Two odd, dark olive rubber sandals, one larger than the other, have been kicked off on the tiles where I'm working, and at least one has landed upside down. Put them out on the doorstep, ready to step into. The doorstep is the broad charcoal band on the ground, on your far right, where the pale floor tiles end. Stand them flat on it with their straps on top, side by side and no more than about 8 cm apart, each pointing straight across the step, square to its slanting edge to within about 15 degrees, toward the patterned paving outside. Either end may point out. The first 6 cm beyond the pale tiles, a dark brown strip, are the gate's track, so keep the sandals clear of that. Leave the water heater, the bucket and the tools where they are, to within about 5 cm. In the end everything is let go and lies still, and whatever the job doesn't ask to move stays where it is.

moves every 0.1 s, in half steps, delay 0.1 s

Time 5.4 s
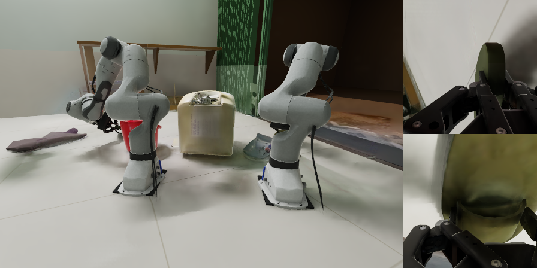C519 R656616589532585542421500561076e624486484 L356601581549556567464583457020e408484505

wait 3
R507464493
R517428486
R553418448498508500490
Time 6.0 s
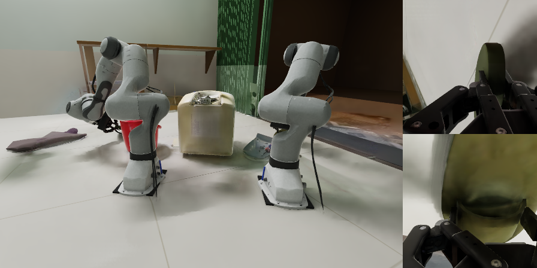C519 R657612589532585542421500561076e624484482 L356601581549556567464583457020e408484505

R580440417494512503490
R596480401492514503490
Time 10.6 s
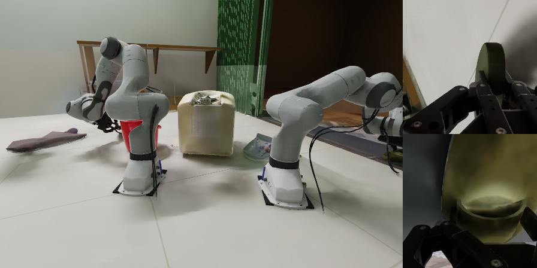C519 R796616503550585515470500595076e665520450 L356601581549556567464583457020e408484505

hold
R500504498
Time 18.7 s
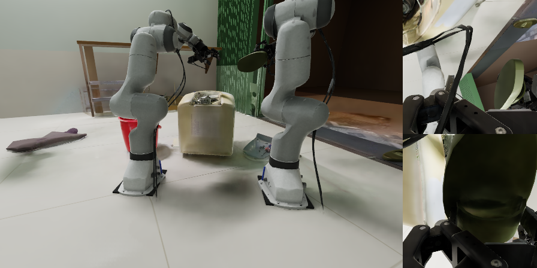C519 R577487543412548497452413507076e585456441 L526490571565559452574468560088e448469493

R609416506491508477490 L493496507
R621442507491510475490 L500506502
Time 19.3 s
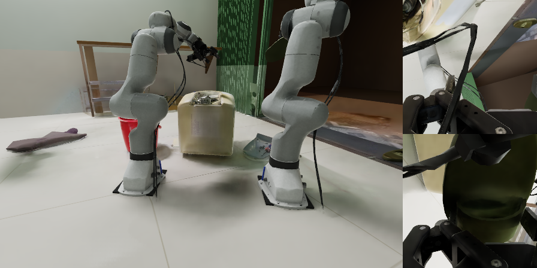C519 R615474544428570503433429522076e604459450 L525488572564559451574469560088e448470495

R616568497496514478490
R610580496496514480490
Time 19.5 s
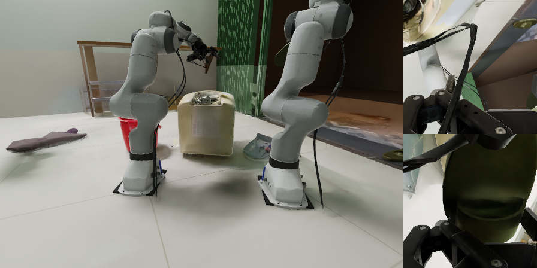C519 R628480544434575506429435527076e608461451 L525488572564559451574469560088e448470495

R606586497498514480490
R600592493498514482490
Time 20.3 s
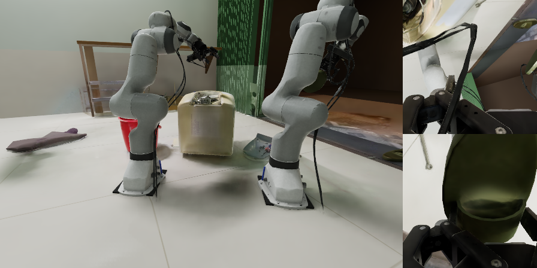C519 R671519542457589515423455546076e613462451 L525488572564559451574469560088e448470495

R590602492500514484490
R590602492500514484490
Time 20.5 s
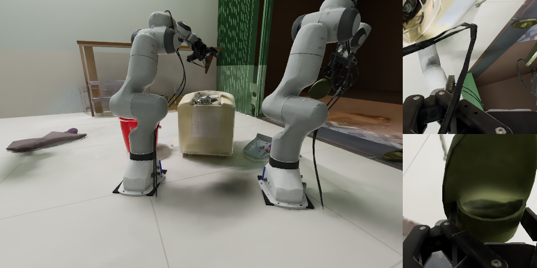C519 R680530541464592517423460551076e615463451 L525488572564559451574469560088e448470495

R592602492500516482490
R592602492498516482490
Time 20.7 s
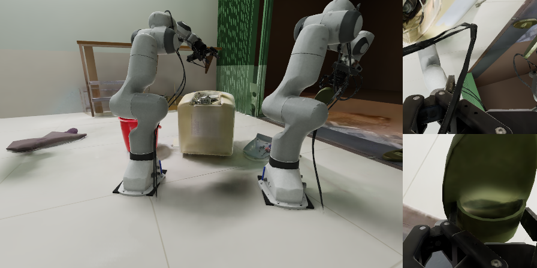C519 R690541541470594519424465555076e618464452 L525488572564559451574469560088e448470495

R592600494498516482490
R594598494500518482490
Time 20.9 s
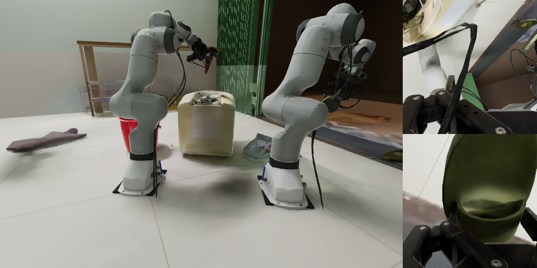C519 R699552540477595520426470560076e622466454 L525488572564559451574469560088e448470495

R596598494500518480490
R596594492500518480490
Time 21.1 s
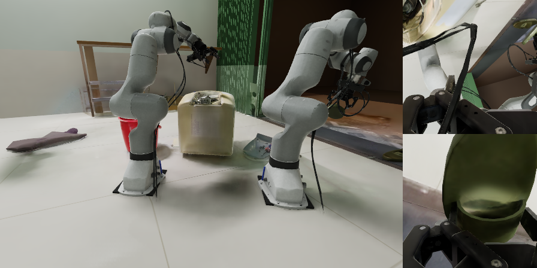C519 R710563539485597521429474565076e626469456 L525488572564559451574469560088e448470495

R598592495500520480490
R604588495502522478490
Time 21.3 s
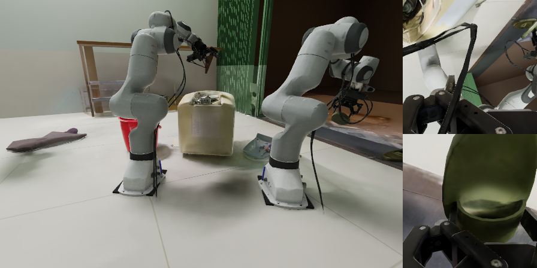C519 R719573538493597522432479570076e630473458 L525488572564559451574469560088e448470495

R608584494501522476490
R612578496501524474490
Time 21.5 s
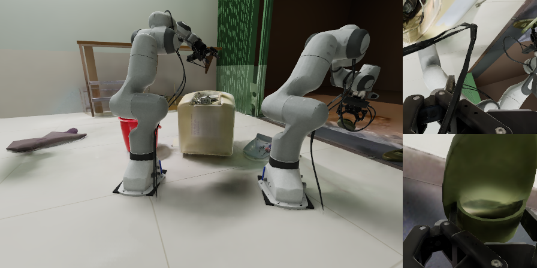C519 R730583538503597523437484576076e635478461 L525488572564559451574469560088e448470495

R616574497501526472490
R618566497501528470490
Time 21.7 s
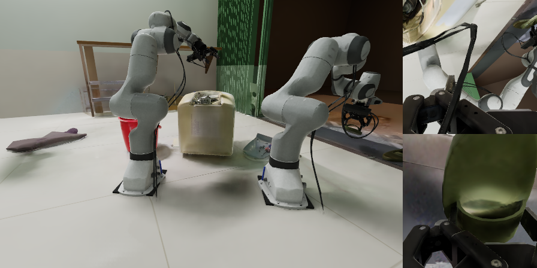C519 R742591537514596523443489581076e640484464 L525488572564559451574469560088e448470495

R616560497503528470490
R610548498503526470490
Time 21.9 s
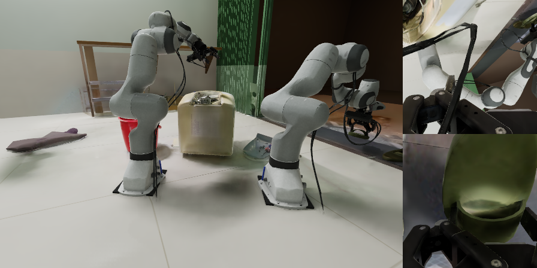C519 R754598537527594521451494587076e644492468 L525488572564559451574469560088e448470495

R604544497503524472490
R588536498504518477490
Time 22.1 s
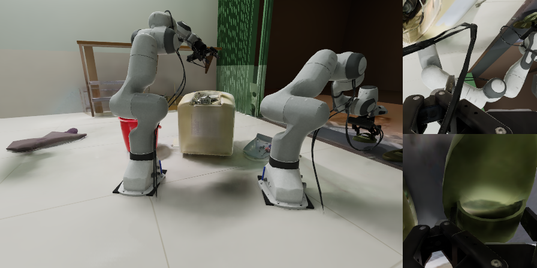C519 R765604536539590520459498591076e647500472 L525488572564559451574469560088e448470495

R578534500502512484490
R562534497501508490490
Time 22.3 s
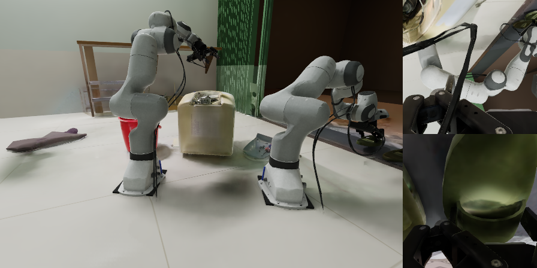C519 R773609536546587518465499593076e650508475 L525488572564559451574469560088e448470495

R550534501501504494490
R528532503
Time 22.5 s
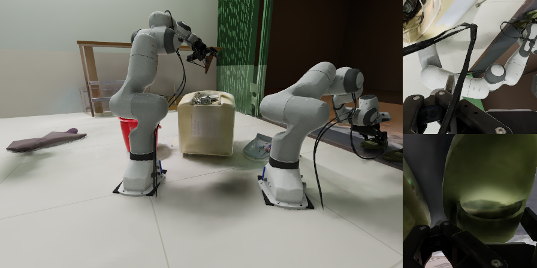C519 R779613536549585517467500594076e652516476 L525488572564559451574469560088e448470495

R518526500
R506510499
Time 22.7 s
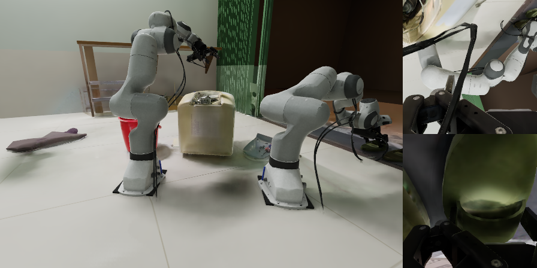C519 R782616536550585517467500594076e654521476 L525488572564559451574469560088e448470495

hold
hold
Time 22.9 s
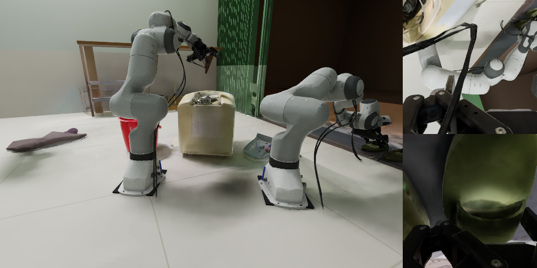C519 R782617536550585517467500595076e654522476 L525488572564559451574469560088e448470495

hold
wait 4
R500502500500500500514
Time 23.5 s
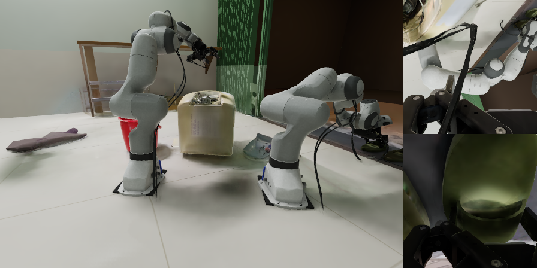C519 R782617536550585517467500595076e654522476 L525488572564559451574469560088e448470495

R500500500500500500513
R483476496500500500513
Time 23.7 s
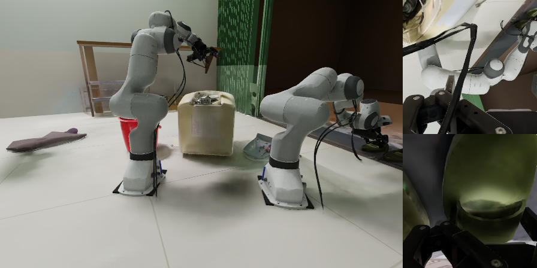C519 R782617536550585517467500595079e654522476 L525488572564559451574469560088e448470495

R469450489500500500506
R452414483
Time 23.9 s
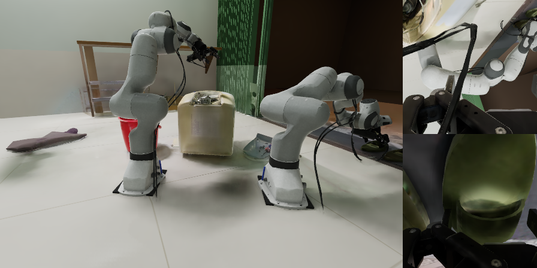C519 R781614536550585518467500594088e653518476 L525488572564559451574469560088e448470495

R445400478
R449406479
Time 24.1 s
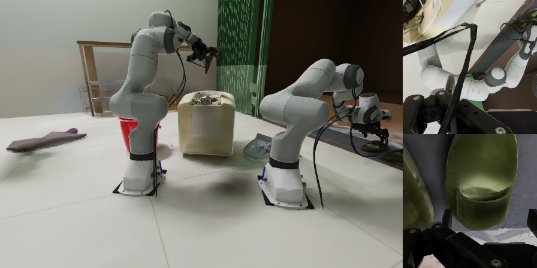C519 R776605534550585518467500594088e649508475 L525488572564559451574469560088e448470495

R454418481
R466436484
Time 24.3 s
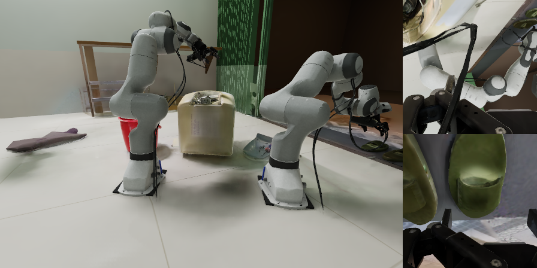C519 R771595533550585518467500594088e645498474 L525488572564559451574469560088e448470495

R472448485
R485474490
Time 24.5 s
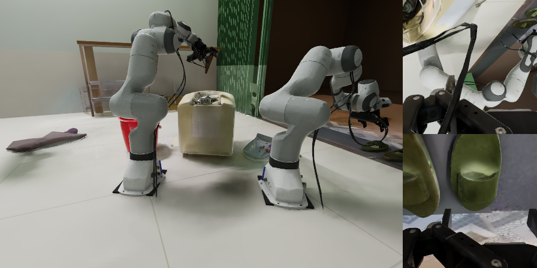C519 R768589532550585518467500594088e641492473 L525488572564559451574469560088e448470495

R493492495
R500504498
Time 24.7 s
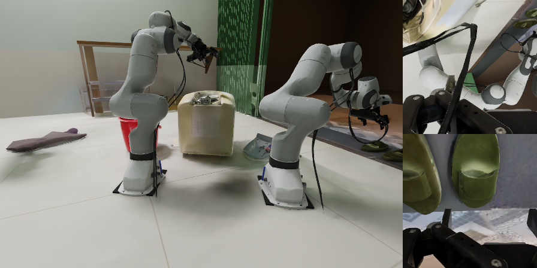C519 R767586531550585518467500594088e640489472 L525488572564559451574469560088e448470495

hold
hold
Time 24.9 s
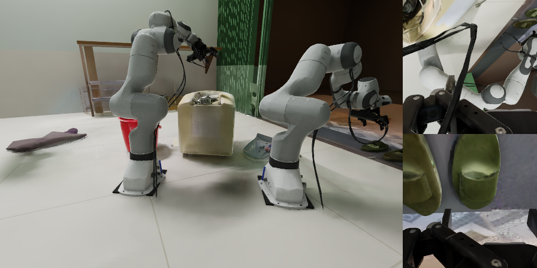C519 R767587531550585517467500594088e640490472 L525488572564559451574469560088e448470495

hold
hold
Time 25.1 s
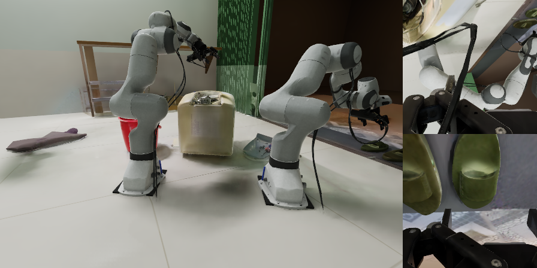C519 R767587531550585517467500594088e640490472 L525488572564559451574469560088e448470495

hold
hold
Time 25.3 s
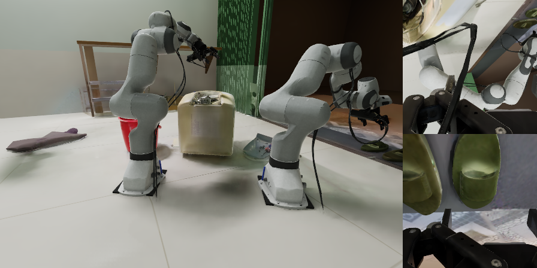C519 R767587531550585517467500594088e640490472 L525488572564559451574469560088e448470495

hold
hold
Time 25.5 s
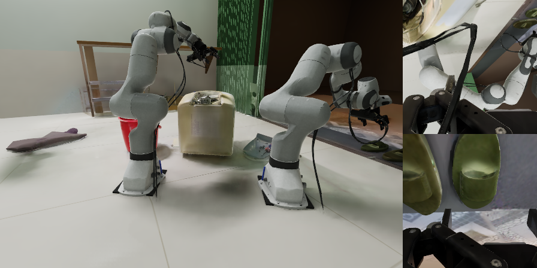C519 R767586531550585517467500594088e640489472 L525488572564559451574469560088e448470495

hold
hold
